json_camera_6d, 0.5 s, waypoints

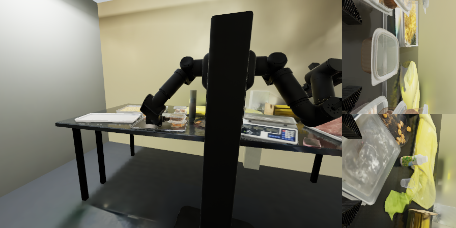R 820 -107 1008, -7 38 92, 100 2 7, 105. L -73 48 1489, 16 2 99, 99 4 -17, 105. Camera 391, 1 -98 -21
{"right": {"position": [0.820, -0.107, 1.008], "rotation": [-0.008, -0.924, 0.381, 0.997, 0.019, 0.068], "gripper": 0.105}, "left": {"position": [-0.073, 0.048, 1.489], "rotation": [0.039, -0.999, 0.016, 0.986, 0.036, -0.165], "gripper": 0.105}}

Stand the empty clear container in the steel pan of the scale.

{"right": {"position": [0.820, -0.107, 1.008], "rotation": [-0.008, -0.924, 0.381, 0.997, 0.019, 0.068], "gripper": 0.105}, "left": {"position": [-0.061, 0.041, 1.558], "rotation": [0.043, -0.999, 0.014, 0.988, 0.041, -0.148], "gripper": 0.105}}
